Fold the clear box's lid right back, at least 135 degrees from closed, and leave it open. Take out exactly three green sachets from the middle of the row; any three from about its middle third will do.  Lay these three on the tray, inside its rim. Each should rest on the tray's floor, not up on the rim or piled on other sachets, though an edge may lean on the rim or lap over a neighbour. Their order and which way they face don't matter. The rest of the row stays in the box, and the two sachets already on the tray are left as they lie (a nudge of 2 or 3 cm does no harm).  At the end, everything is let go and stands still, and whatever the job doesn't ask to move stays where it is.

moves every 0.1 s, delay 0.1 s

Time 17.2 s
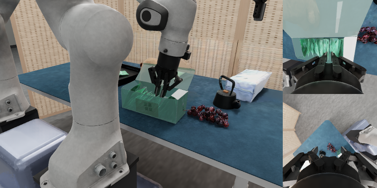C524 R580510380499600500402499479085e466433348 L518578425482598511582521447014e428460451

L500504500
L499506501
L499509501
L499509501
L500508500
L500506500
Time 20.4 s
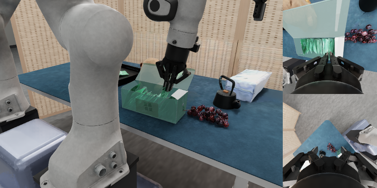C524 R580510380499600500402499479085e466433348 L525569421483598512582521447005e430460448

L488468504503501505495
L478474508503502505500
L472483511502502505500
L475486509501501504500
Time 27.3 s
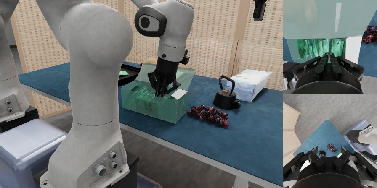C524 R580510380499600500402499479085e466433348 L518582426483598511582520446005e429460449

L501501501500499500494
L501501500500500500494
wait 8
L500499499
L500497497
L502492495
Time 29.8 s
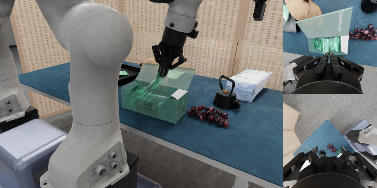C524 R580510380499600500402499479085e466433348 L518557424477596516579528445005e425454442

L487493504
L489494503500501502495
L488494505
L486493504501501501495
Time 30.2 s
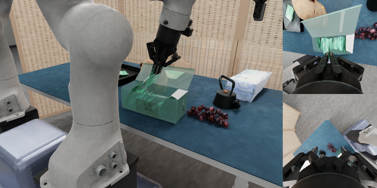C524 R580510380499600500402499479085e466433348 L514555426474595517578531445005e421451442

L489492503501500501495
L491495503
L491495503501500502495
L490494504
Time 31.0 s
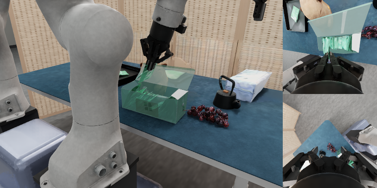C524 R580510380499600500402499479085e466433348 L508553428473594520577533446005e417447441

L497498500
L497498500
L497498500
L498498500
L498498500
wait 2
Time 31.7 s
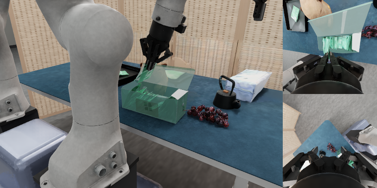C524 R580510380499600500402499479085e466433348 L508552428473594519577533445005e416447441

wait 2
L490501510501501502495
L480502521502501503495
L474502528503501503496
L476503527502501502496
L477504524502501502496
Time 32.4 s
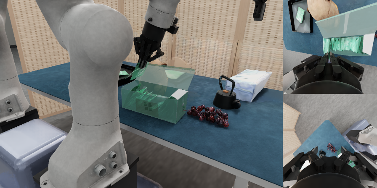C524 R580510380499600500402499479085e466433348 L500553437469592522575538445004e412444441

L477505526502501503496
L478504527503501503496
L479504528503501502496
L480505528503502502496
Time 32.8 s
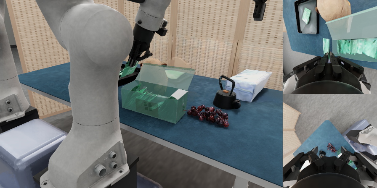C524 R580510380499600500402499479085e466433348 L490554447465590526572544446004e407441441

L480506529503502503496
L482506530503501503496
L483506530502501502496
L482506531502501502496
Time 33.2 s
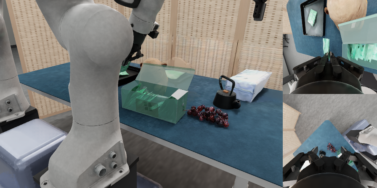C524 R580510380499600500402499479085e466433348 L482556459461587529569549447004e403439441

L482506531503502502496
L484506530503502503496
L484506530503502503496
L483506531503501503496
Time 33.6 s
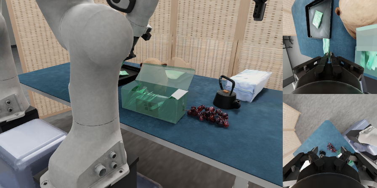C524 R580510380499600500402499479085e466433348 L474559472458585533566553447004e401439442

L483507531503501502496
L484507530503502502496
L484506531503502502496
L484506530503501503496
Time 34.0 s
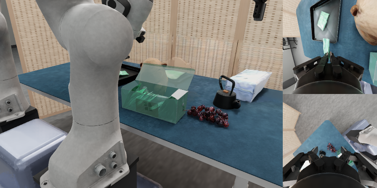C524 R580510380499600500402499479085e466433348 L466562484455581537563558448004e400439444

L483506531503501503496
L484507531503502503496
L484508531502502502496
L484508531502501502496
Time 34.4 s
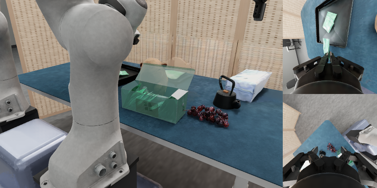C524 R580510380499600500402499479085e466433348 L459564497452578540560563450004e399439447

L484507531503501502496
L484509530503502503496
L485509530503502503496
L484510531503502503496
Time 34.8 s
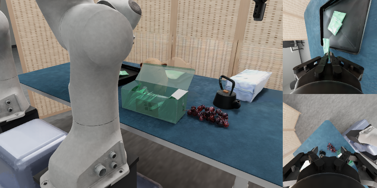C524 R580510380499600500402499479085e466433348 L451567509449574543556567451004e399440450

L485511531503502503496
L485513530503501503496
L486513529503501503496
L493508519
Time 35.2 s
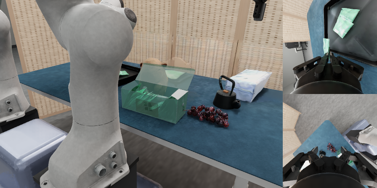C524 R580510380499600500402499479085e466433348 L444571521446570547552571453004e401442455

L498512511
L499516506
L497520509
L498515508501501500496
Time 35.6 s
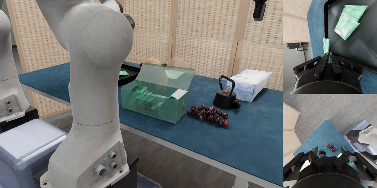C524 R580510380499600500402499479085e466433348 L442576525446569548551572453004e403444459

L502509505
L503508501
L502511500
L502509502
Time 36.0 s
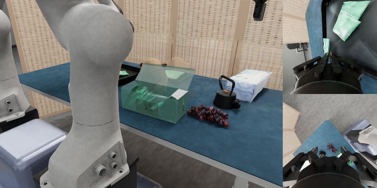C524 R580510380499600500402499479085e466433348 L441581526446569548551572453004e405446462

L502508502
L502508502
L502507502
L502505502501500500514
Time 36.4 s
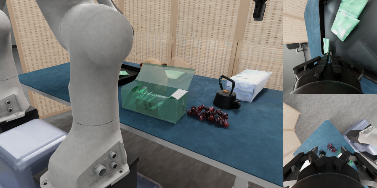C524 R580510380499600500402499479085e466433348 L441584526446569548551572453004e406448463

L502502502501500500510
L502502501501500500508
L501501502
L501501502
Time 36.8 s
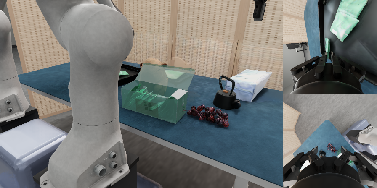C524 R580510380499600500402499479085e466433348 L441585526446569548551572454014e407448464

L501501502
L502501501
hold
hold
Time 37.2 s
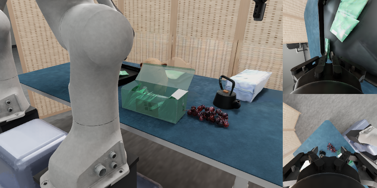C524 R580510380499600500402499479085e466433348 L442585526446569549551573454014e407449464

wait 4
L501499499
L501498499
L501498499500500500486
L500498499499500500486
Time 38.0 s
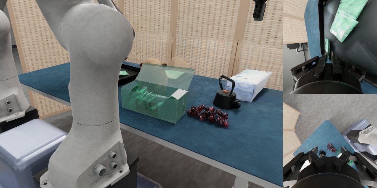C524 R580510380499600500402499479085e466433348 L442585527446569549551573454012e408449464

L500498499499500500490
hold
hold
hold
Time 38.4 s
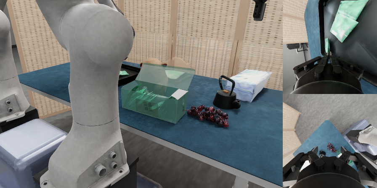C524 R580510380499600500402499479085e466433348 L442584526446569549551573454003e407448463

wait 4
L503495497
L506489495
L510479490
L512474488
L516475484
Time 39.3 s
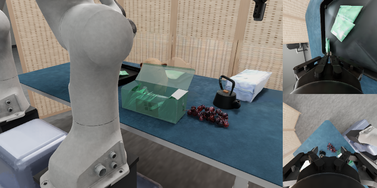C524 R580510380499600500402499479085e466433348 L445579524446569548551572453003e406446461

L518478483
L522489480499500499497
L524497479498500498497
L515502487
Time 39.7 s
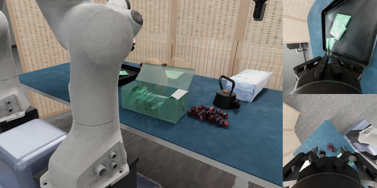C524 R580510380499600500402499479085e466433348 L453571516448570548552571453003e405444456

L510509492499499499497
L508514495
L510517493
L508511494500500500497
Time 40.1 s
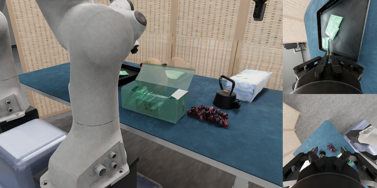C524 R580510380499600500402499479085e466433348 L457575512448572546553569451003e408445456

L505508498
L502508501
L502510501
L502510502
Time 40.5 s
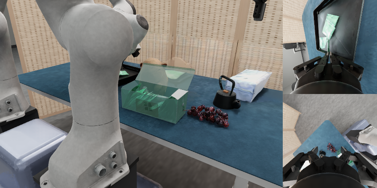C524 R580510380499600500402499479085e466433348 L459578510448572546553569451003e410447458

L502507501
L502506501
L502506501500500499514
L502505502500500499511
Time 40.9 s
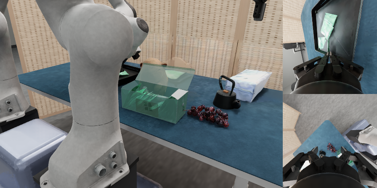C524 R580510380499600500402499479085e466433348 L459581510448572546553569451004e411449459

L501503502501500500509
L501502501
L502501501
L502501502
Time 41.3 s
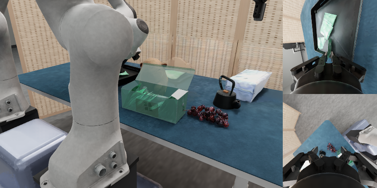C524 R580510380499600500402499479085e466433348 L459582510448572546554569451014e412449459

L501501502
hold
hold
hold
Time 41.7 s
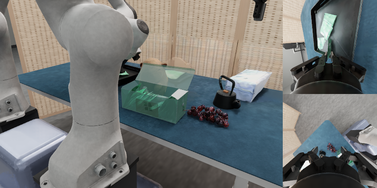C524 R580510380499600500402499479085e466433348 L459582511448572546553569452014e412449459

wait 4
L503504497498500498500
L506508494496501496500
L508510492495500495500
L507510492495500496500
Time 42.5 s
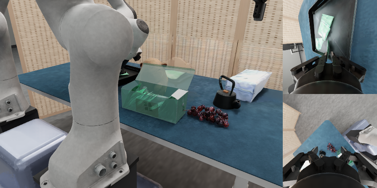C524 R580510380499600500402499479085e466433348 L461584509451575545555566449014e412450459

L509503490495500495500
L511498488495500494500
L507484488496500496500
L503476487497500498500
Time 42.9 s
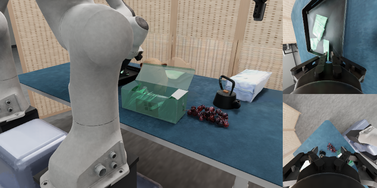C524 R580510380499600500402499479085e466433348 L465585506457581540560559445014e411449459

L503472482497499498500
L505472478497500497500
L506477474497500497500
L507481471497500498500
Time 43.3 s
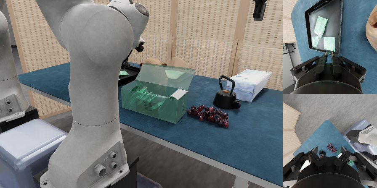C524 R580510380499600500402499479085e466433348 L468574498460584537562555444014e405443453

L508486468497500498500
L509486469497500498500
L509487469497499498500
L510489469498498498500
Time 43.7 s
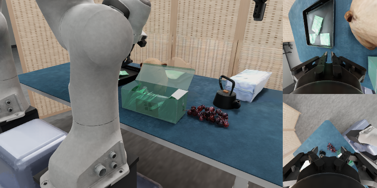C524 R580510380499600500402499479085e466433348 L472568486463586534564550442014e402440447

L513492468498498498500
L513494468
L513495468498498499500
L513496468499497499500
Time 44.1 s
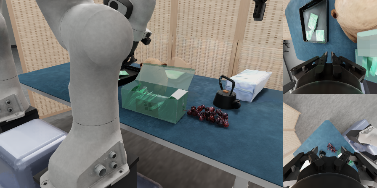C524 R580510380499600500402499479085e466433348 L477565473464588532566548442014e402440444

L515497468498497499500
L516498469499498499500
L517499470498498499500
L517500470498498499500
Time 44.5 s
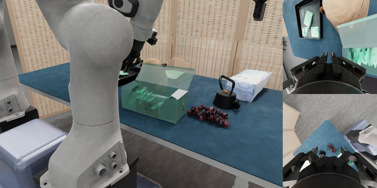C524 R580510380499600500402499479085e466433348 L483564460465589529569545443014e406441442

L519500471498498499500
L520501471499498499500
L520502471499498499500
L521502472499498499500
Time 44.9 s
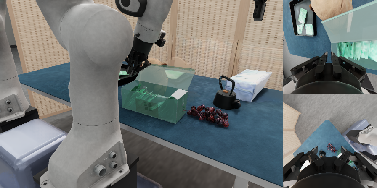C524 R580510380499600500402499479085e466433348 L491565448467590527571543444014e411444442

L521502473499498499500
L522503473498498499500
L523504473498498499500
L523504474498498499500
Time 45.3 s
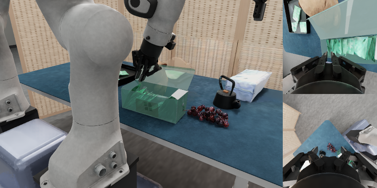C524 R580510380499600500402499479085e466433348 L500566437468591524573540445014e418448442

L521503477499498499500
L517502481
L514501485499498500500
L509501492
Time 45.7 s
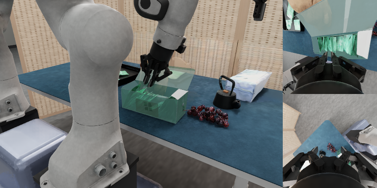C524 R580510380499600500402499479085e466433348 L508568428469592522575539446014e424453440

L507501493
L506501493
L507500490500499499500
L506500493
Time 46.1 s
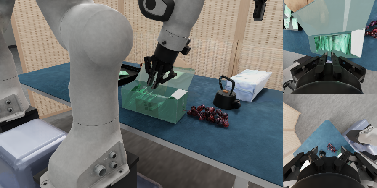C524 R580510380499600500402499479085e466433348 L511568425469592522576538447014e427456440

L505500496
L506501495
L506501494
L505500494
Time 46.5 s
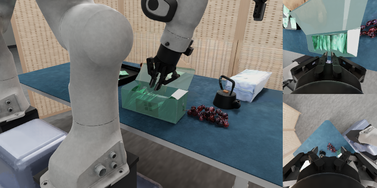C524 R580510380499600500402499479085e466433348 L513569422469593521576538447014e429457439

L503499498
hold
hold
hold
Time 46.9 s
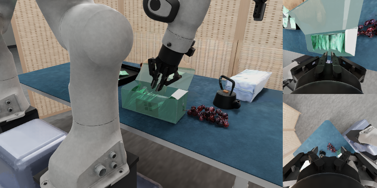C524 R580510380499600500402499479085e466433348 L514569421469593521576538447014e430458439

hold
L501507506499500499500
L502515513
L498524513498499499500
L495524507
L495515501
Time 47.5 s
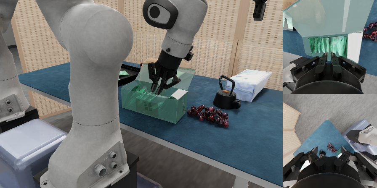C524 R580510380499600500402499479085e466433348 L514575425469593520577537447014e431460440

L496510502
L496510504
L496510503
L497508502
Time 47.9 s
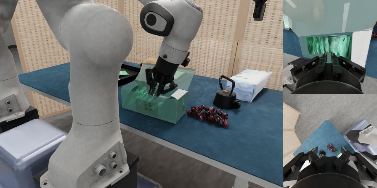C524 R580510380499600500402499479085e466433348 L512580426469593520577536447014e431460441

L498505502
L498504502
L497505501
L497505502
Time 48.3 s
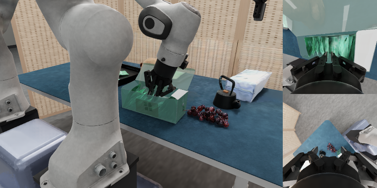C524 R580510380499600500402499479085e466433348 L511582427469593520577536447014e431460441

L498505501
L498505502
L498505502
L498505502
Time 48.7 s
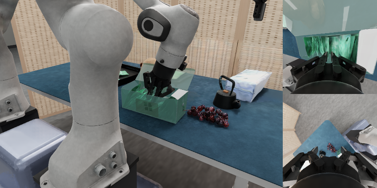C524 R580510380499600500402499479085e466433348 L510584427469593520577536447014e431460442

L499503501500500499486
L500501500500500499486
L500500500500500499490
L500500500500500499493
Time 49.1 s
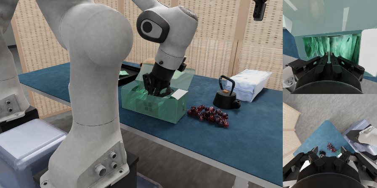C524 R580510380499600500402499479085e466433348 L510585428470593520577536447007e431460442

L500500500500500499493
L499500500500500499493
hold
hold
